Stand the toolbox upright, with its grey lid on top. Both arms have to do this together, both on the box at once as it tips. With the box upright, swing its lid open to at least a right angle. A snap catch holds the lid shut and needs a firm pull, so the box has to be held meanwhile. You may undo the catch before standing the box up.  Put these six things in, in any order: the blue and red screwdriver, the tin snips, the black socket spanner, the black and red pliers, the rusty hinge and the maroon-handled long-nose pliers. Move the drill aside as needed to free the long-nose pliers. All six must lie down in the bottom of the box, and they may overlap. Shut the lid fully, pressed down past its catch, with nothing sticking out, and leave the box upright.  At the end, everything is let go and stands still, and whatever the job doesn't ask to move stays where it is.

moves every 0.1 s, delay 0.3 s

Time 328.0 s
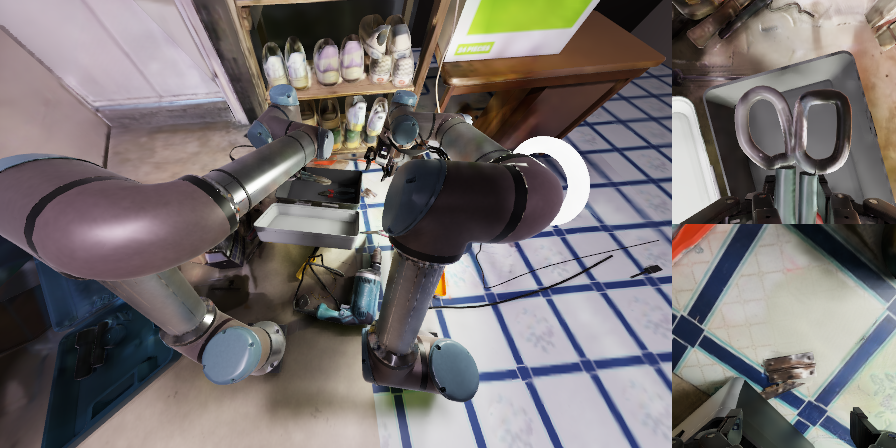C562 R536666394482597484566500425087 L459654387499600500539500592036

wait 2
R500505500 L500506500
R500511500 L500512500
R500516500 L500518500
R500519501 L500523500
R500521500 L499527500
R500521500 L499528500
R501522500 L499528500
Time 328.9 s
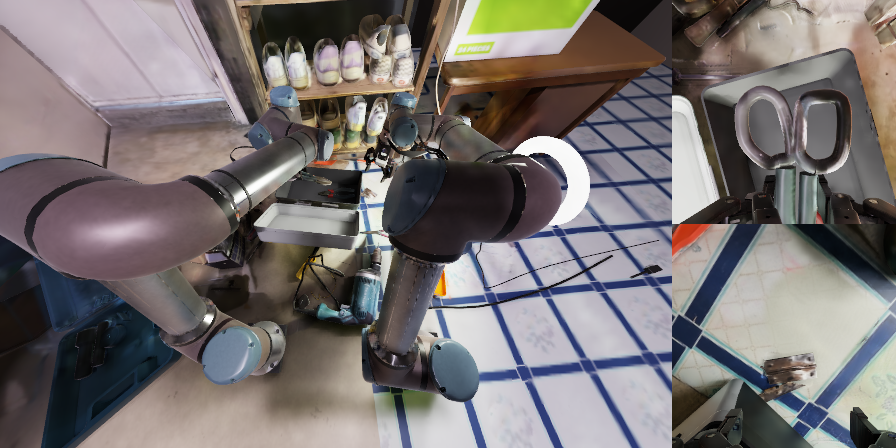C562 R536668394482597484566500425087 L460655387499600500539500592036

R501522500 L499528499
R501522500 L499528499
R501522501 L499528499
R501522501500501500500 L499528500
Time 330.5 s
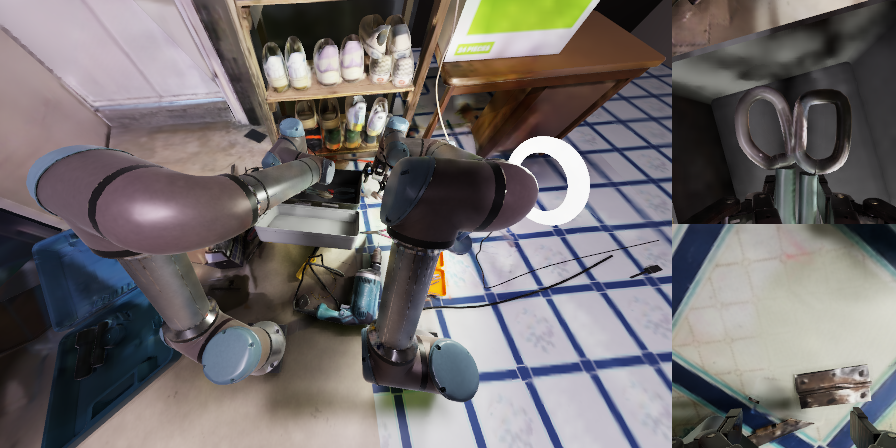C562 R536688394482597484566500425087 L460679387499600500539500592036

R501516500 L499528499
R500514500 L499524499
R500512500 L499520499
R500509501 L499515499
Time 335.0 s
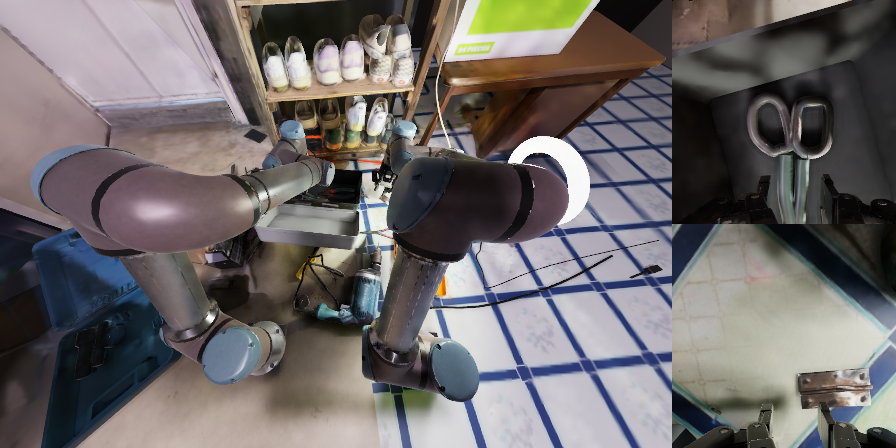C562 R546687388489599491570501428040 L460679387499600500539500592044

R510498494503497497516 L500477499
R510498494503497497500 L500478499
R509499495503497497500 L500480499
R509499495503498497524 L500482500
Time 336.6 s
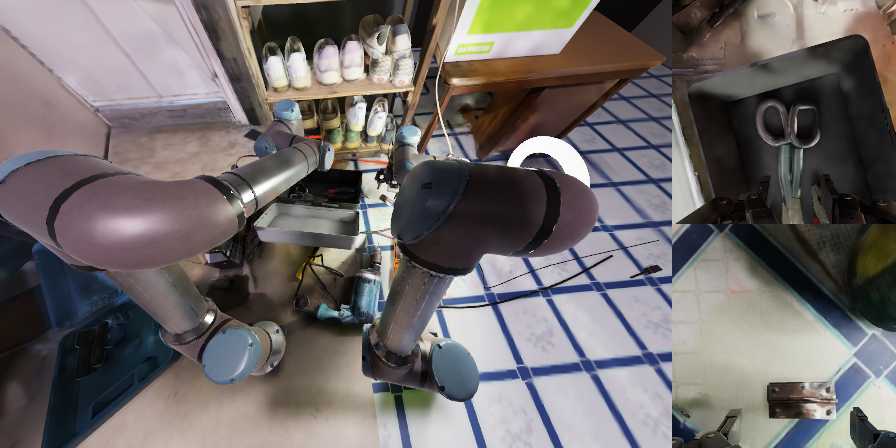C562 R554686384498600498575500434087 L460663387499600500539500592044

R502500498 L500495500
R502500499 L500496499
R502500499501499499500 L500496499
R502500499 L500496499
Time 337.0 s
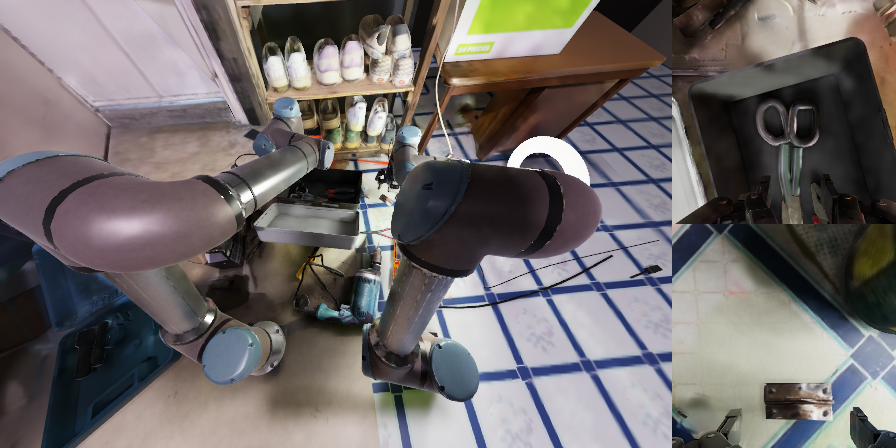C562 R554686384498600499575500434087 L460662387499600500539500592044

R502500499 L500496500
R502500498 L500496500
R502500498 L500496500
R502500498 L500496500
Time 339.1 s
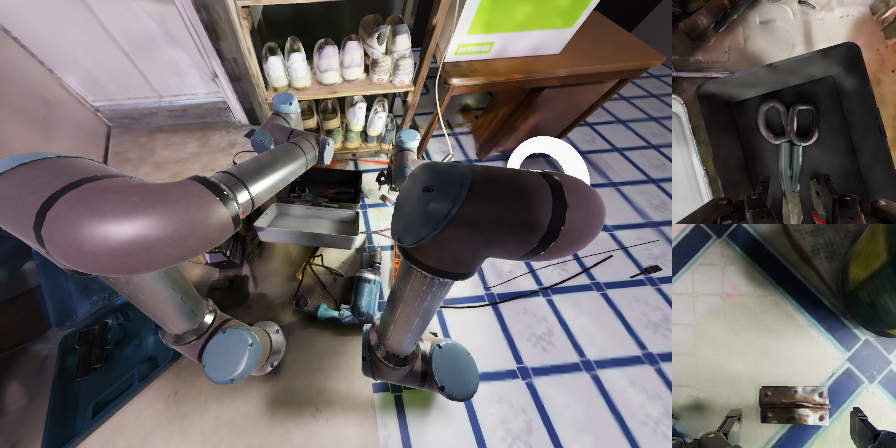C562 R555687383502600502576500435087 L460659387499600500539500592044

R499520499
R500518499
R500515499
R500512499
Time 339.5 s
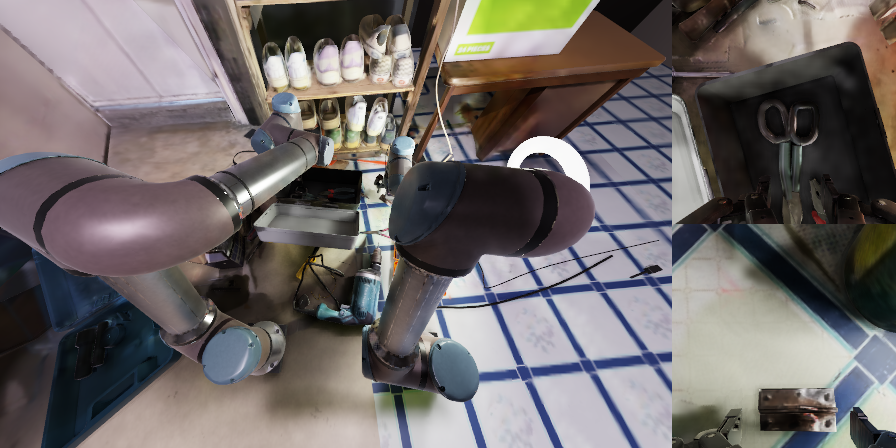C562 R555692383504600505575500434087 L460659387499600500539500592044

R500510499
R500507499
R500506499
R500504499500500500460
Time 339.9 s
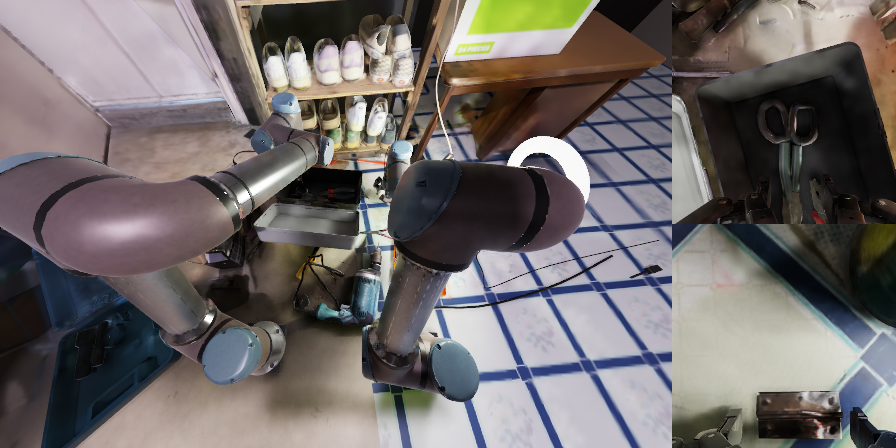C562 R554695383505600506575500434087 L460659387499600500539500592044

R500504499500500500460
R500503499500500500460
R500503499
R500502499499500500460
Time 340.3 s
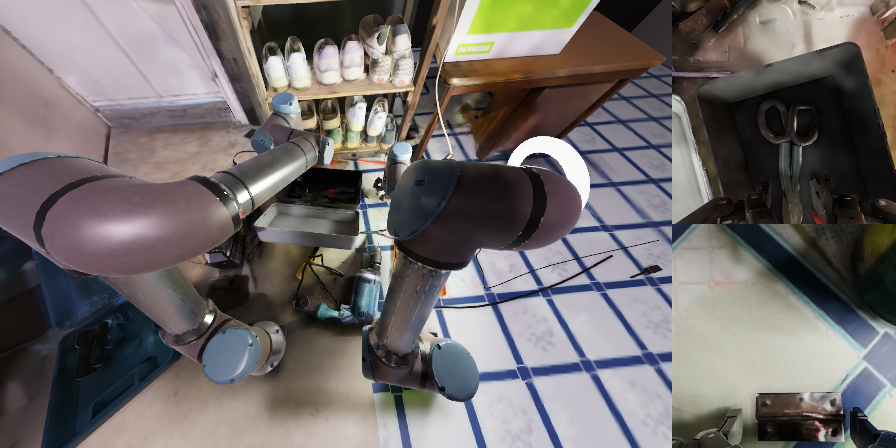C562 R554696383505600506575500434087 L460659387499600500539500592044

R499500497499500500460
R499499496498500500460
R498499495498500501460
R500500500500500500460
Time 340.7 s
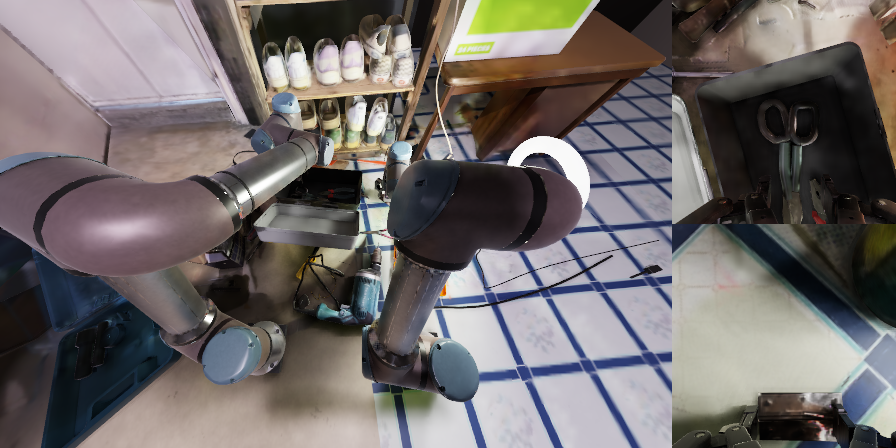C562 R554695384505600507575501434057 L460659387499600500539500592044

R500500500500500500465
R500501500500500500473
R500498499500500500482
R500498499500500500492
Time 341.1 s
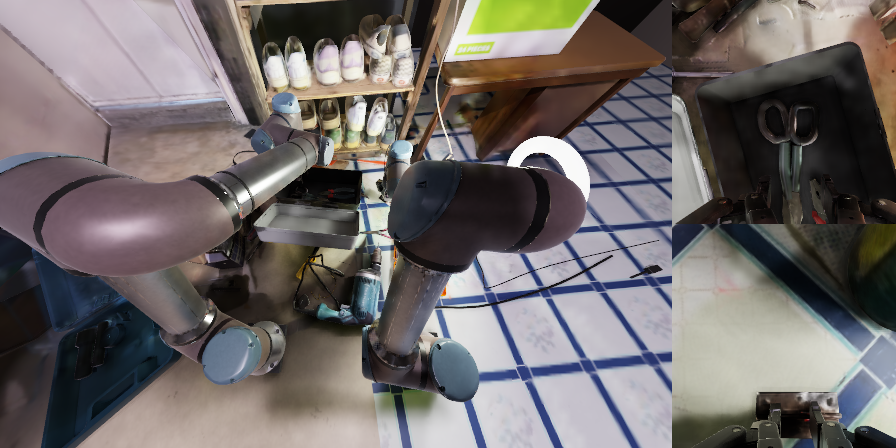C562 R555694384505600507575501434022 L460659387499600500539500592044

R500498499
R500498500
R500498500
R500498500
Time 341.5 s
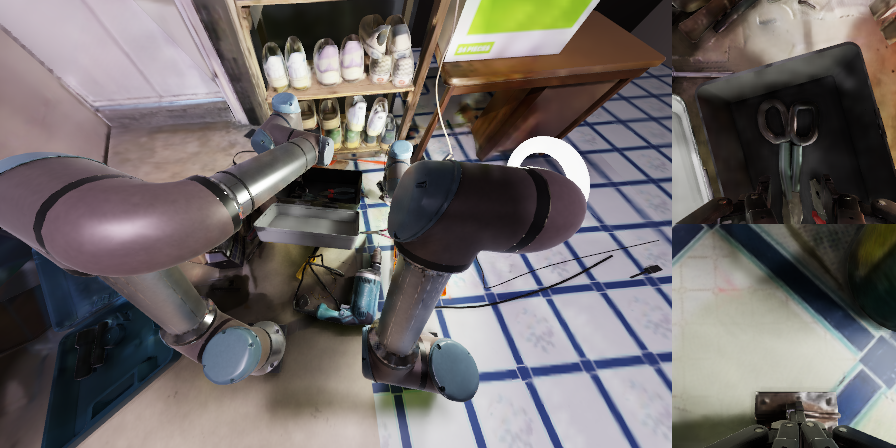C562 R555694384505600507575501434000 L460659387499600500539500592044

hold
hold
hold
hold
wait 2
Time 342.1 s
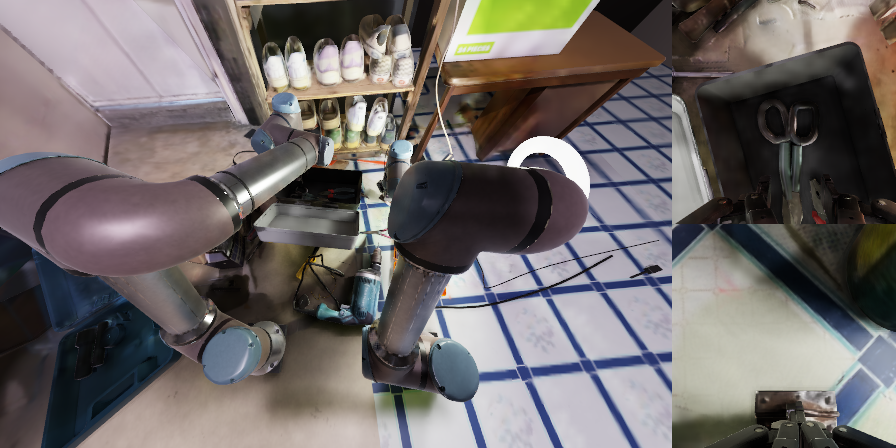C562 R555693384505600507575501434000 L460659387499600500539500592044

R500499500
R500498500
R500498500500500500540
R500498500500500500540
R500498500500500500540
R500498501500500500540
R500499501500500500540
R500499501500500500540
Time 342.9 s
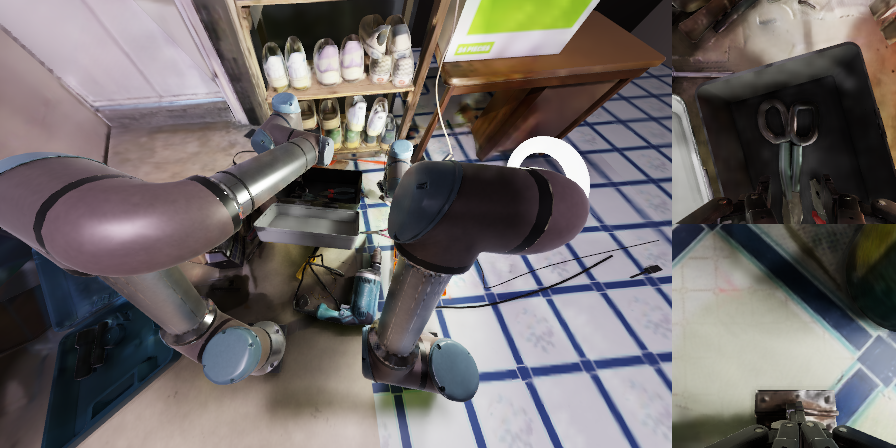C562 R555693383505600507575501434004 L460659387499600500539500592044

R500499501500500500540
R500500500500500500540
R500500500500500500540
R500500500500500500534
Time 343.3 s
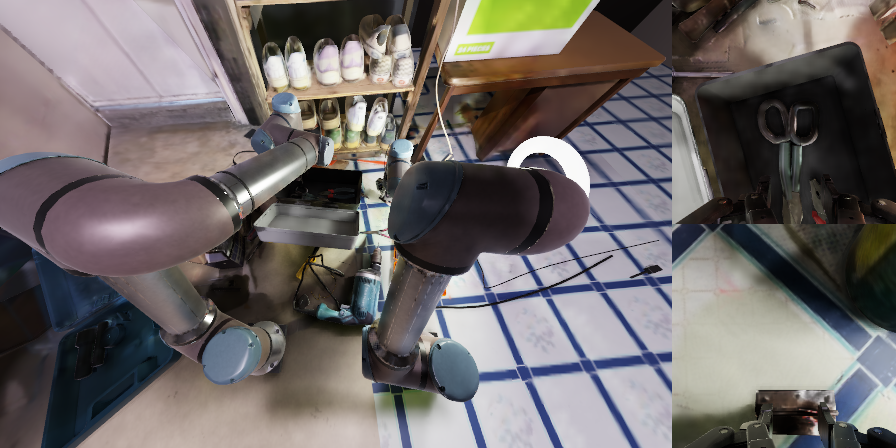C562 R555693384505600507575501434042 L460659387499600500539500592044

R500500500500500500520
R500500500500500500509
R500500500500500500506
hold
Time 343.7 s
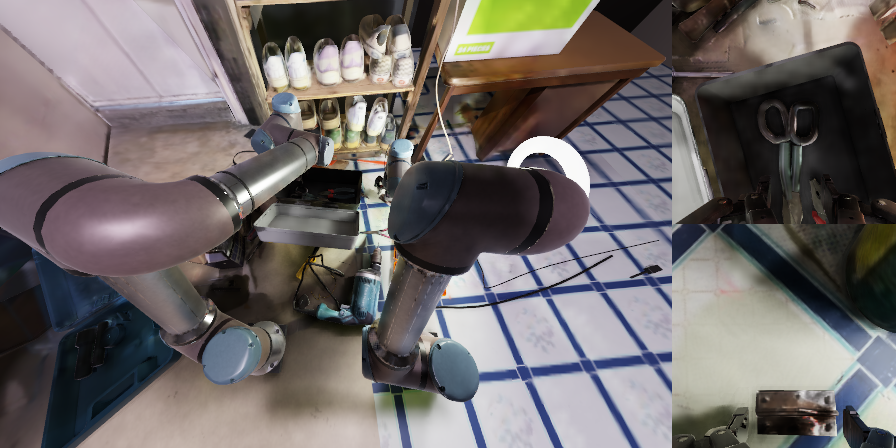C562 R555693384505600507575501434080 L460659387499600500539500592044

hold
hold
hold
hold
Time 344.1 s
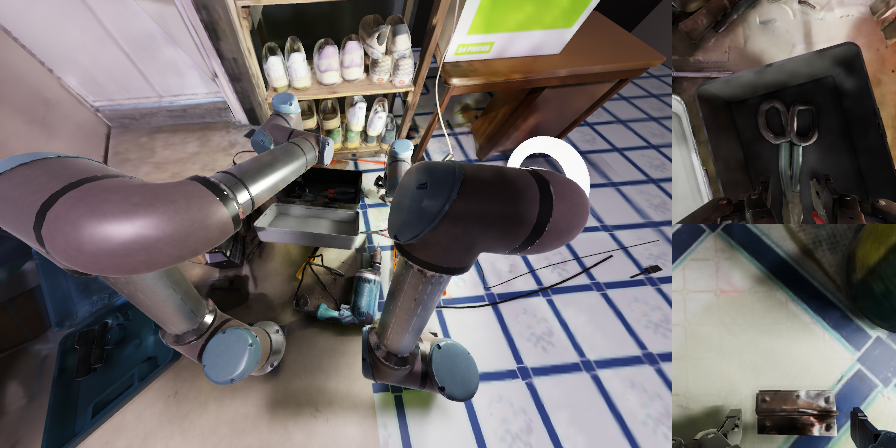C562 R555693384505600507575501434087 L460659387499600500539500592044

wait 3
R500502499
R500504499
R500505499
R500507498499500501500
R500507498
R500508498
R500507498
R500507498
R500507498
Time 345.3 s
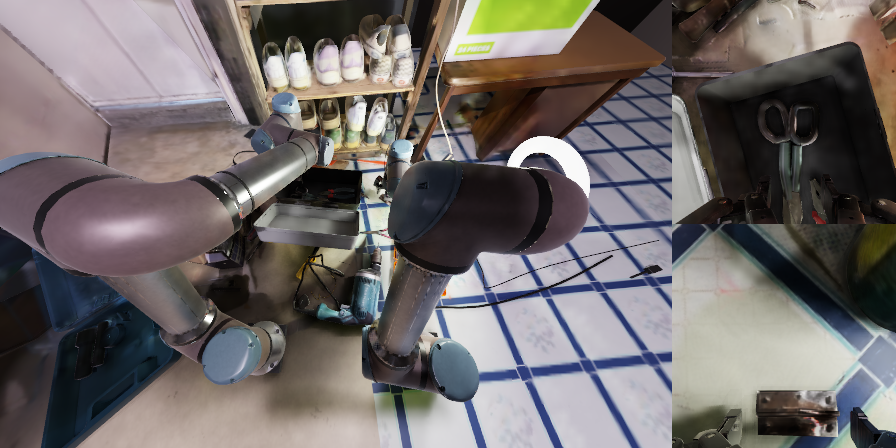C562 R555693384505600507575501434087 L460659387499600500539500592044

R500507498
R500507497498500500500
R501507497
R501507498
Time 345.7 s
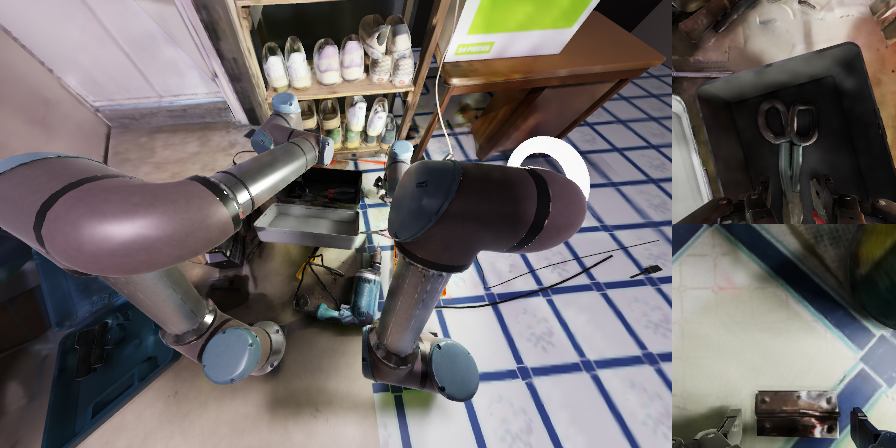C562 R555694384505600507575501434087 L460659387499600500539500592044

R501506498
R501506499
R501506499
R500506499
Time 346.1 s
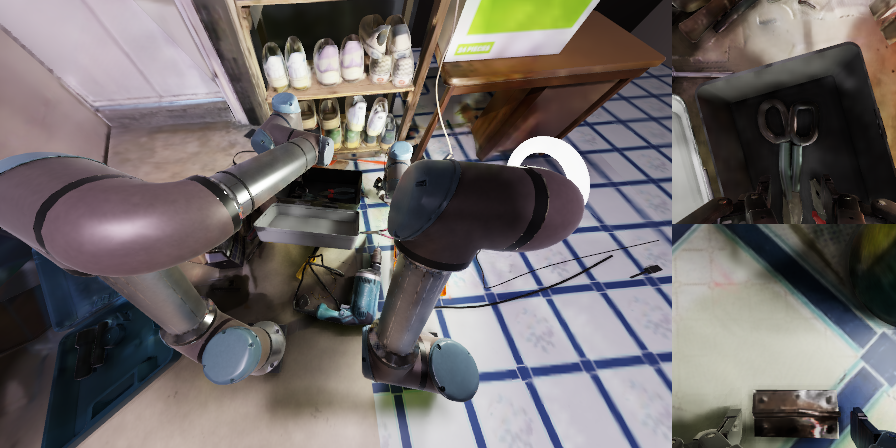C562 R555695383505600506575500434087 L460659387499600500539500592044

R501505500
R500505500
R500504499
R500503499
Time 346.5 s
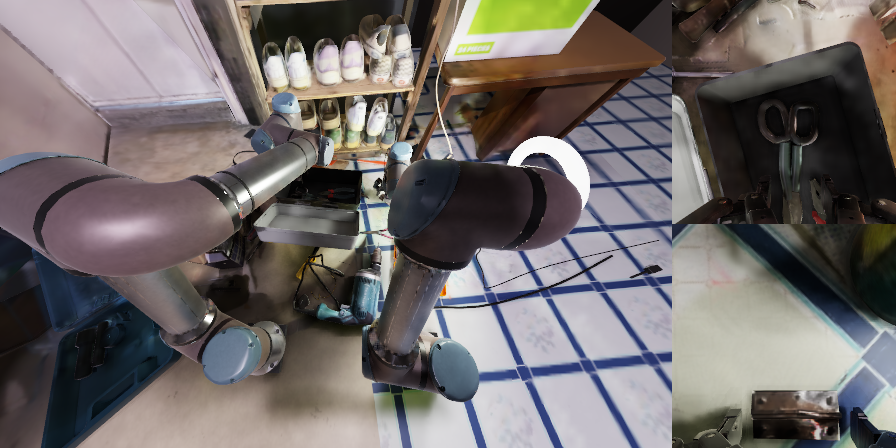C562 R555696383505600505575500434087 L460659387499600500539500592044

R501503499
R501503499
R500503499
R500502499
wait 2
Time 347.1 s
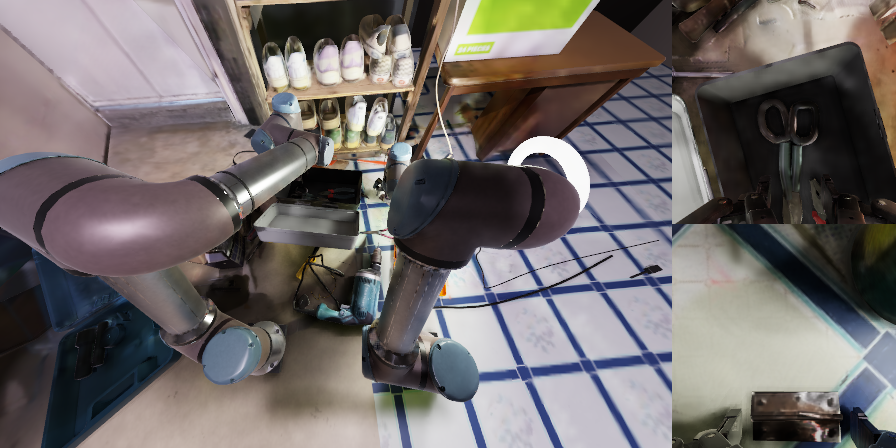C562 R555697383505600505575500434087 L460659387499600500539500592044

hold
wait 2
R500499500500500500460
R500499500500500500460
R500499500500500500460
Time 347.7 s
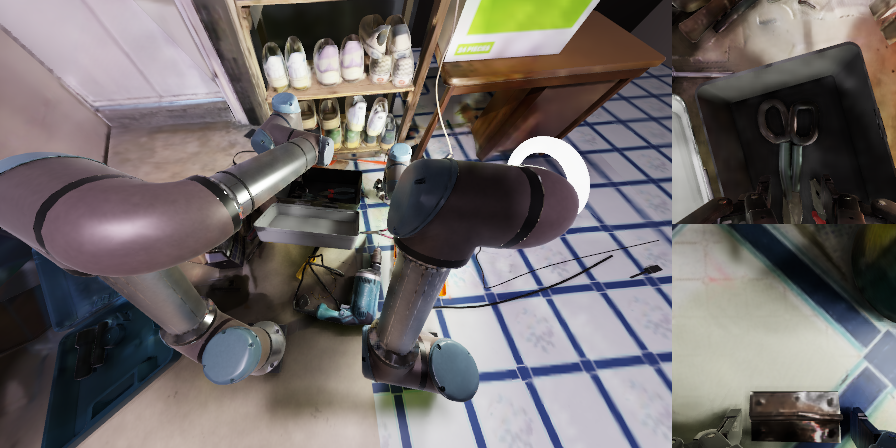C562 R555698383505600505575500434087 L460659387499600500539500592044

hold
R501498499500500500460
R500500500500500500460
R500500500500500500460
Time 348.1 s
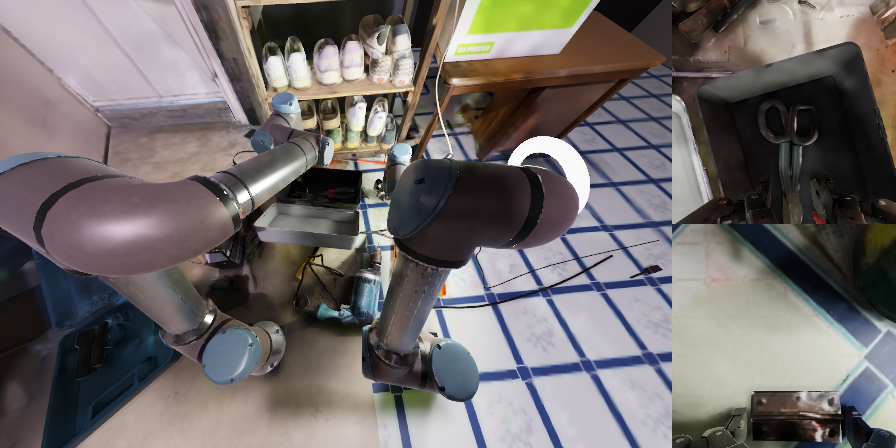C562 R555697383505600505575500434076 L460659387499600500539500592044

R500500500500500500460
hold
hold
hold
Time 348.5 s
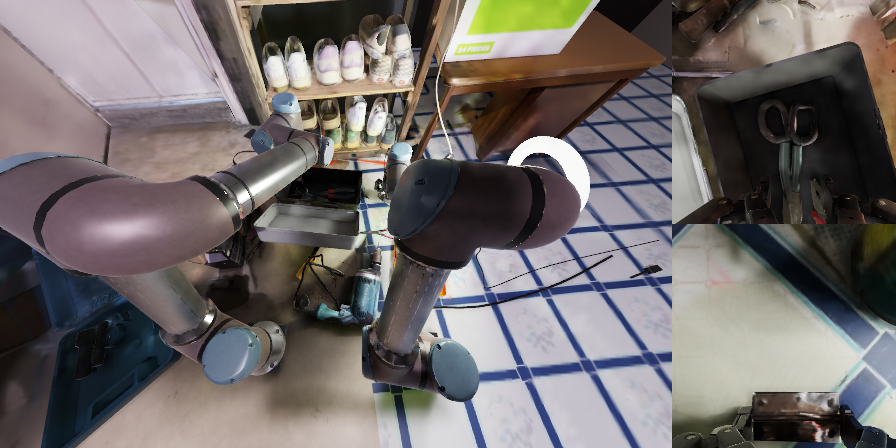C562 R555697383505600505575500434072 L460659387499600500539500592044

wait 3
R500498500
R500496500
R500490500
R499484500
R499478502
R499479502
R499477502
R499476502
R498475502
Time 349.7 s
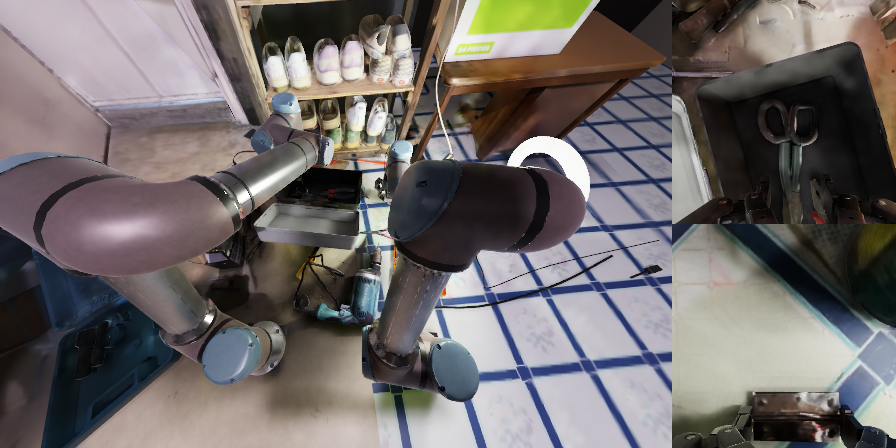C562 R555694383505600505575500434072 L460659387499600500539500592044

R498474502
R498473502
R498473502
R498476502
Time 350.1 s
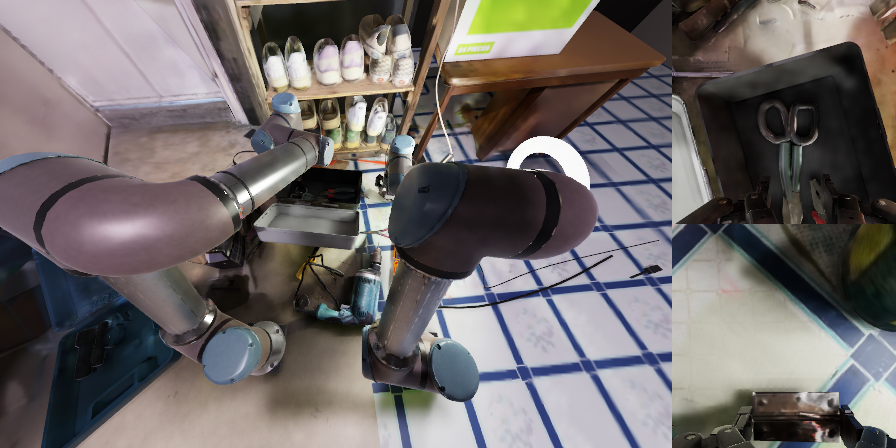C562 R554689383505600505575500434072 L460659387499600500539500592044

R498476502
R498476502
R498475502
R498474502
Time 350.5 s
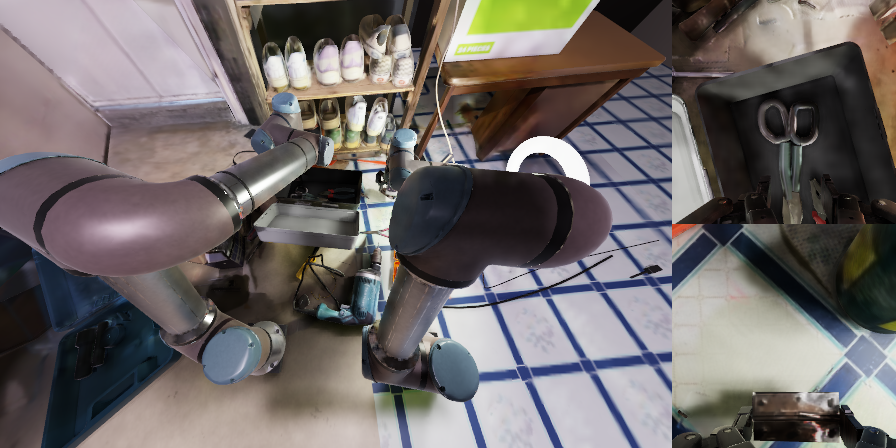C562 R554683383505600505575500434072 L460659387499600500539500592044

R498473502
R498473502
R498476502
R498476502
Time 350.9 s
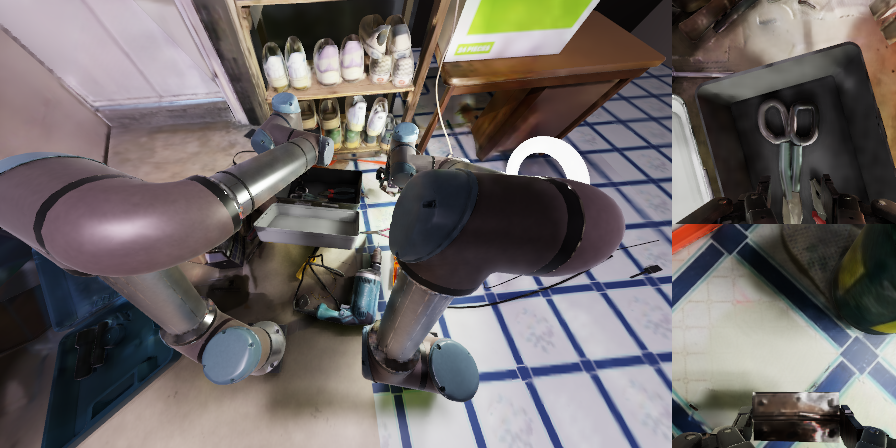C562 R554678383505600505575500434072 L460659387499600500539500592044

R498475502
R498474502
R498473502
R497473502
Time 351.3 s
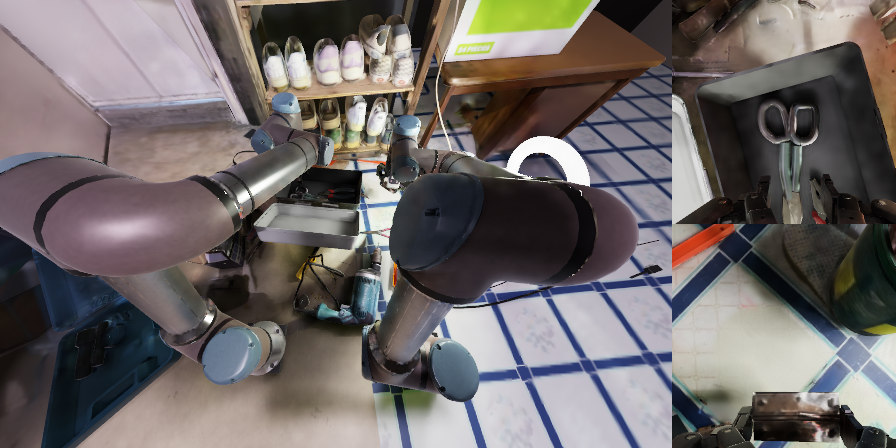C562 R553673383505600505575500434072 L460659387499600500539500592044

R497473502
R498476502
R498482502
R499488501
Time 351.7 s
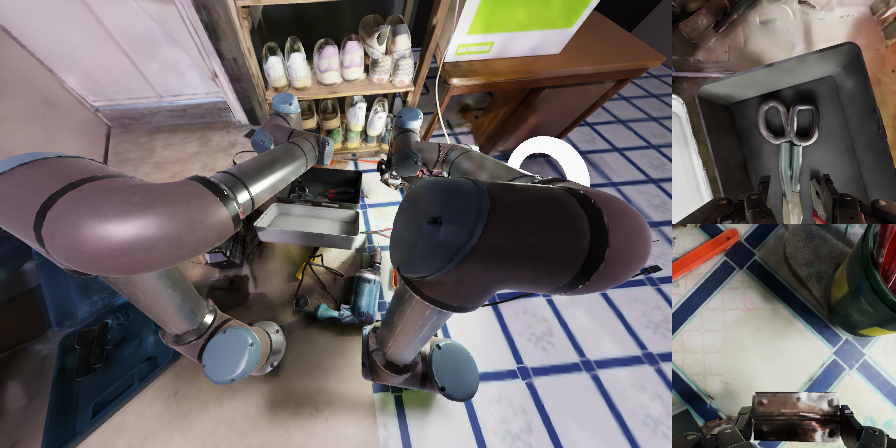C562 R553667384505600505575500434072 L460659387499600500539500592044

R499492501
R500495501
R500496501
R500497501
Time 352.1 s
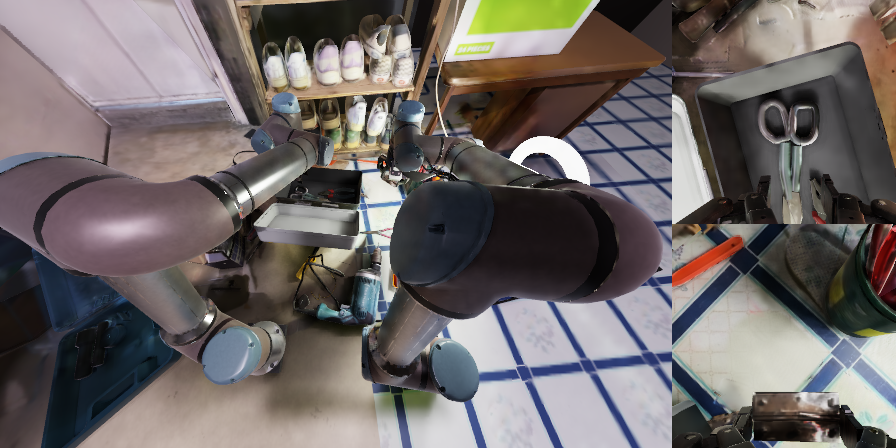C562 R552663384505600505575500434072 L460659387499600500539500592044

R500497501
R500498501
hold
hold
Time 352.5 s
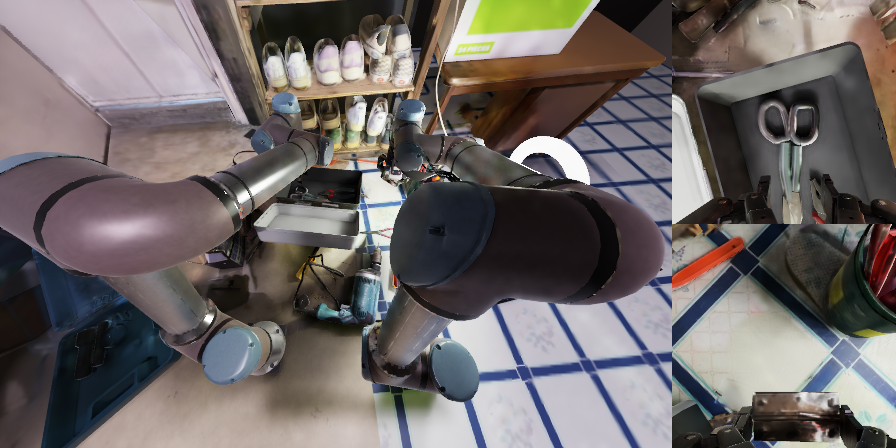C562 R552662384505600505575500434072 L460659387499600500539500592044

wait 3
L493502502
L472505504500501500500
L442511508500502500500
L406517508500504500500
L371523505499505500500
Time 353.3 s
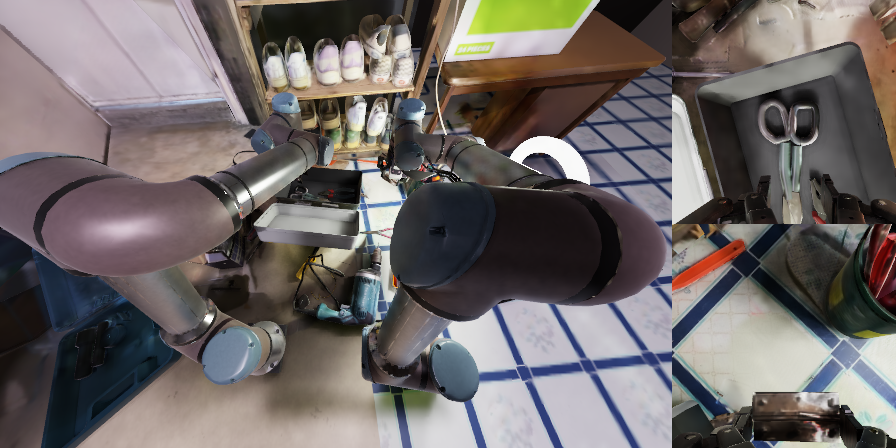C562 R552661384505600505575500434072 L459659387499600500539500592044

L391520502499504500500
L371523495499505500500
L355526484500506500500
L382521485500505500500
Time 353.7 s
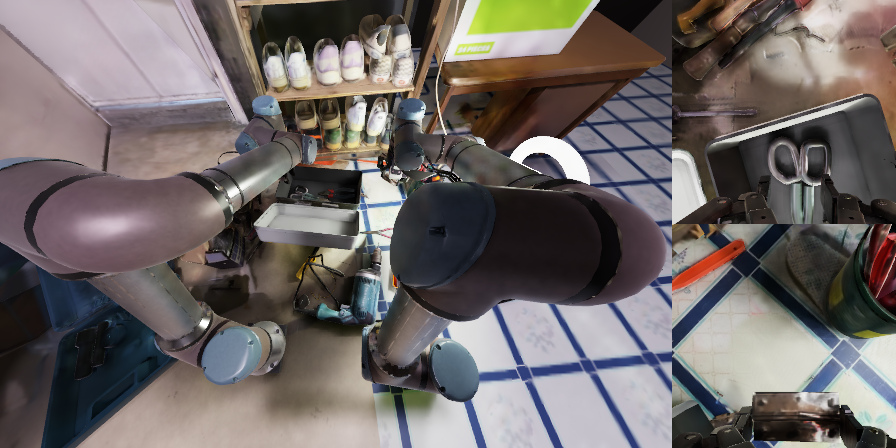C562 R552661384505600505575500434072 L440662389499600500542500591044

L366524474500505499500
L402518478500504499500
L388520467500504499500
L381522457500505500500
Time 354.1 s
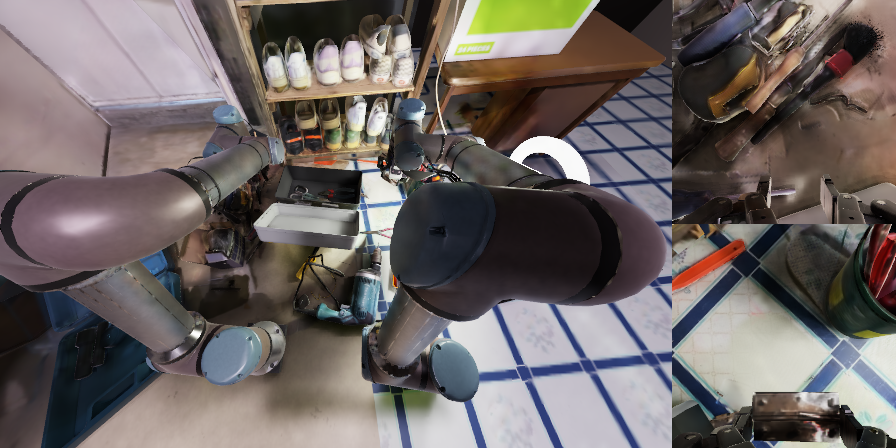C562 R552661384505600505575500434072 L409668387499600500546500589044

L404518463500504500500
L403518458500504500500
L414517459500504500500
L430514464499503500500
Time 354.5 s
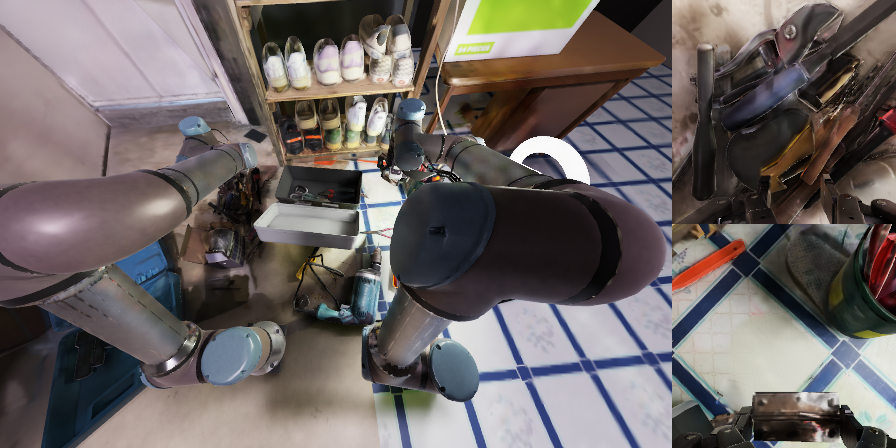C562 R552661384505600505575500434072 L382672379500600500549500587044

L451510473
L470506483
L484504490
L492502495
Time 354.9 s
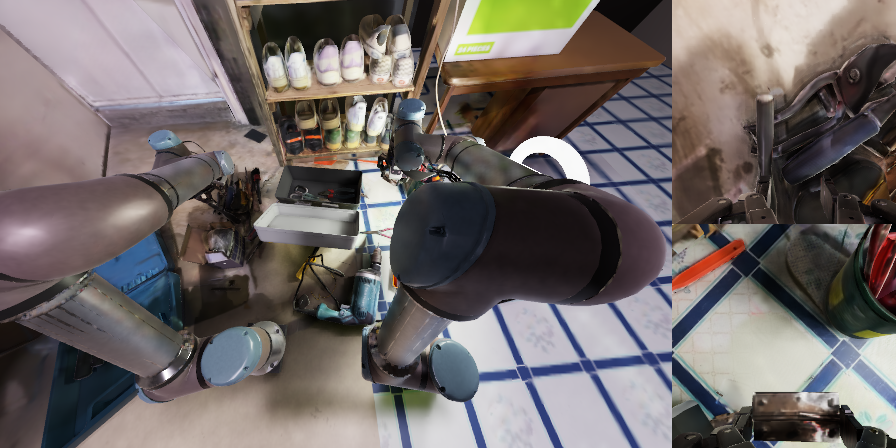C562 R552662384505600505575500434072 L361676370500600500552500586044

L496501497
L498501498
hold
hold
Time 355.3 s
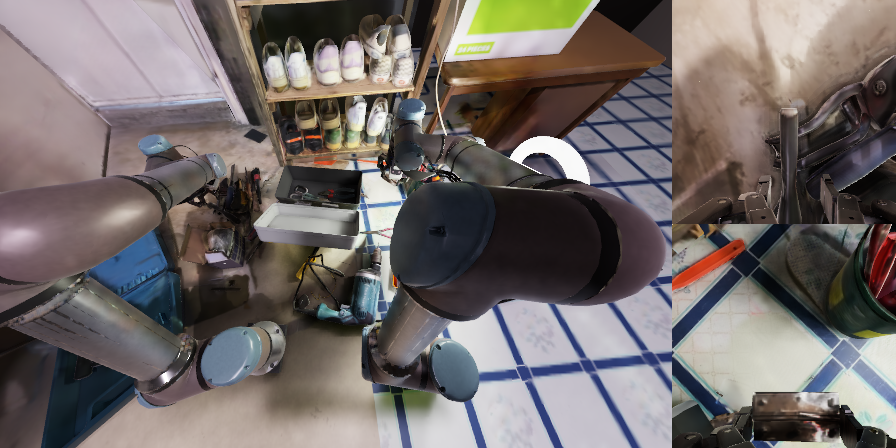C562 R552662384505600505575500434072 L356677367500600500552500585044

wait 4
R498500500
R494500501500503500490
R488500502500507500490
R480500504500512501490
R472500505500517501490
R464500506500522501490
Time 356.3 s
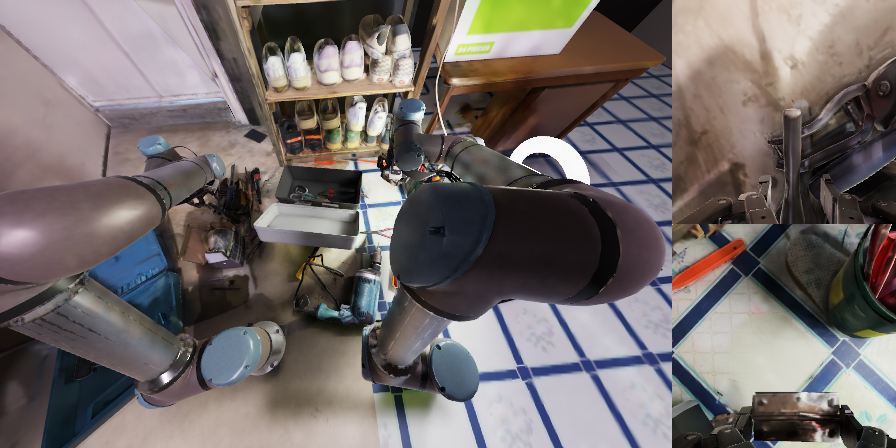C562 R552662384505600505574500433072 L356678366500600499552501585044

R457500506499526501490
R451500506499530501490
R447500506499532501490
R443500505499534500490
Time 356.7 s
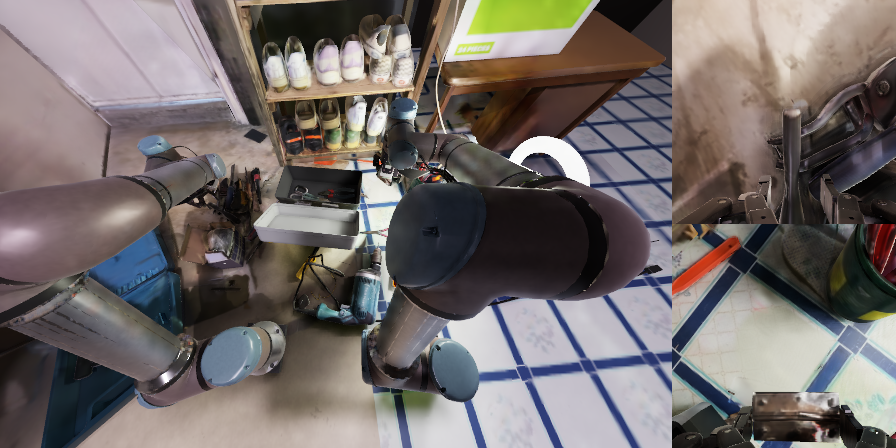C562 R546662385505600505565500424072 L356678366500600499552501585044

R441500504500535500490
R440500502500535500490
R441500500500535499490
R443501499500533499490
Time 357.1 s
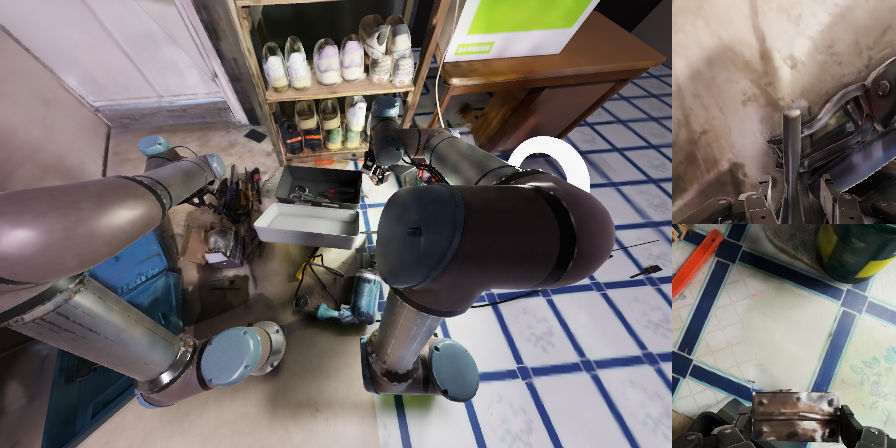C562 R534662386505600502543500410072 L356678366500600499552501585044

R447501498500531499490
R452501497500528499490
R458501497500524499490
R466500497500520499490
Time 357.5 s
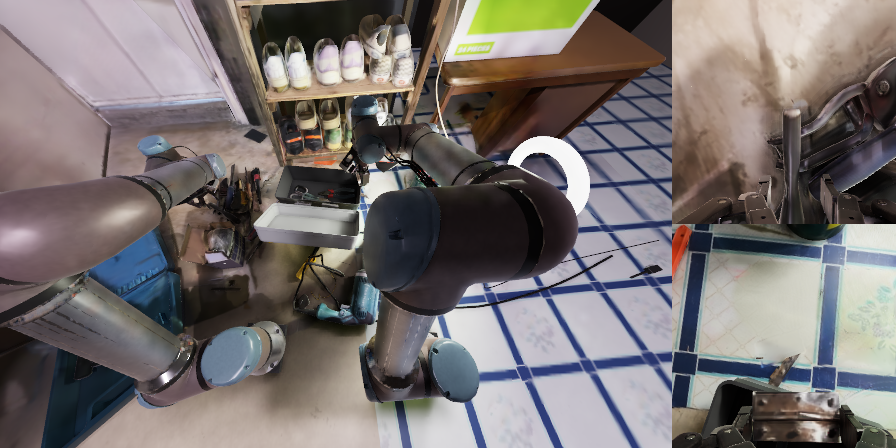C562 R520662386506600501516500401072 L356678366500600499552501585044

R475500498500514499490
R483500498500509500490
R490500499500505500490
R495500500
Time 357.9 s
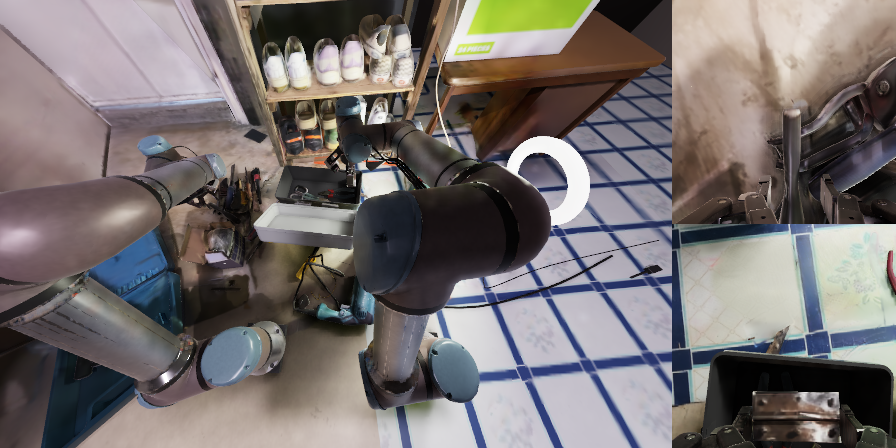C562 R509662386507600500495500400072 L356678366500600499552501585044

R497500500
hold
hold
hold
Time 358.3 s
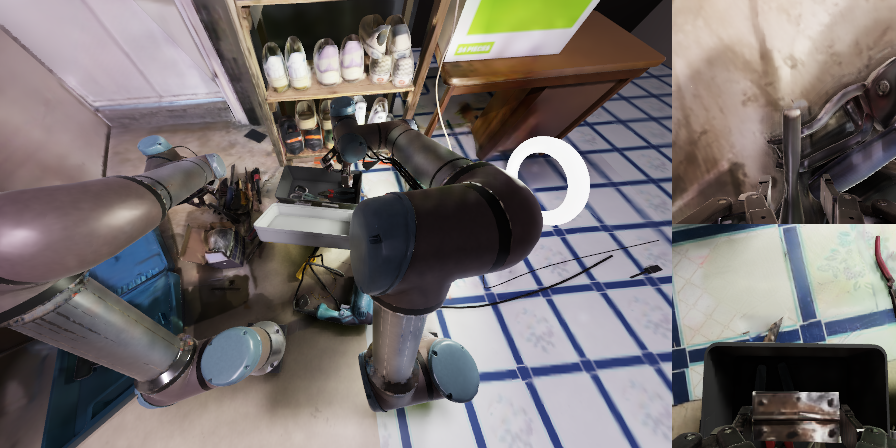C562 R506662385507600499489500401072 L356678366500600499552501585044

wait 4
R500500499500497500490
R499500498500493500490
R498500497500487500490
R497500495500481501490
R496499494500476501490
R495497493500471501490
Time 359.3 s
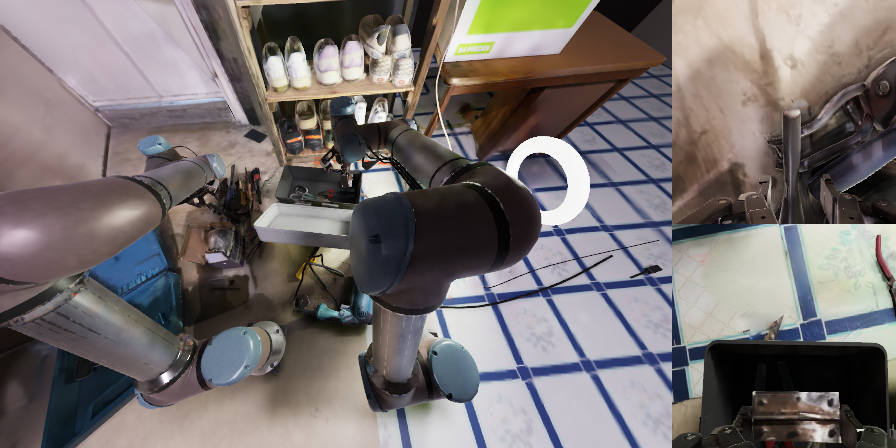C562 R506663385507600499491500400072 L356678366500600499552501585044

R494498491500467501490
R494498490500463501490
R493498489500460501490
R493498489500458501490
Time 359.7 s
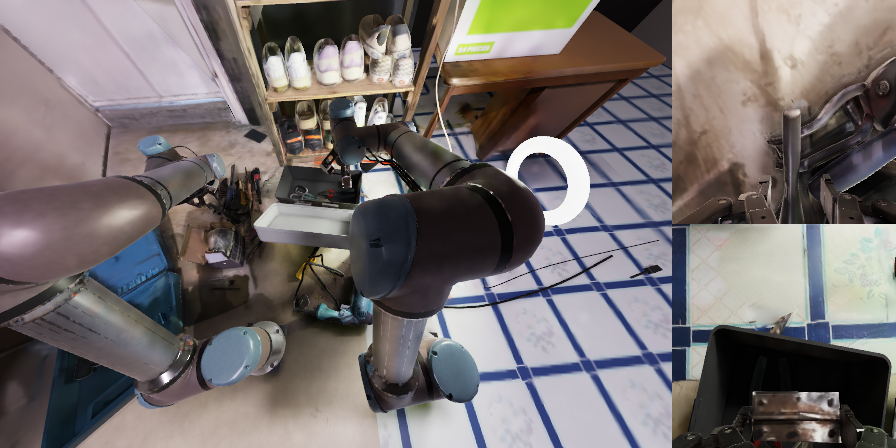C562 R505663384506600500509499400072 L356678366500600499552501585044

R493498488500456501490
R493498488501455501490
R493498487501454501490
R493498487501454501490
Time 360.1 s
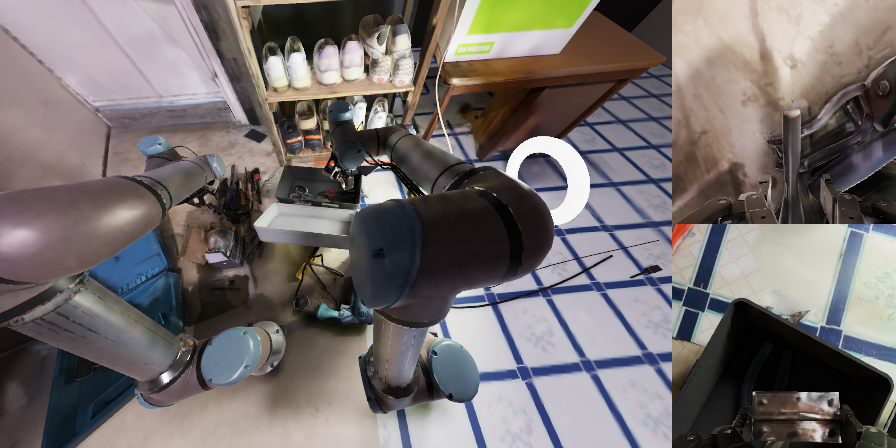C562 R503663381505600501540499409072 L356678366500600499552501585044

R493498487501455500490
R493498488501456500490
R494498488502458500490
R494498489502461500490
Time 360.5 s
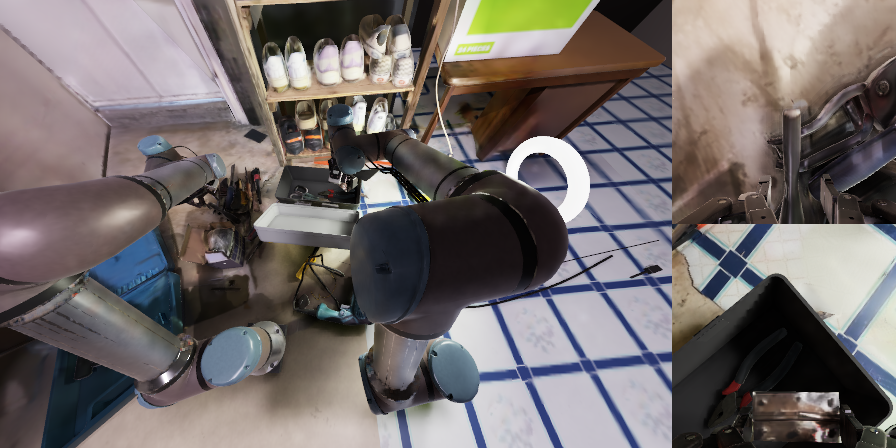C562 R502663378503600503571500430072 L356678366500600499552501585044

R495498490502464499490
R495499491501468499490
R496499492501473499490
R497499493501478499490
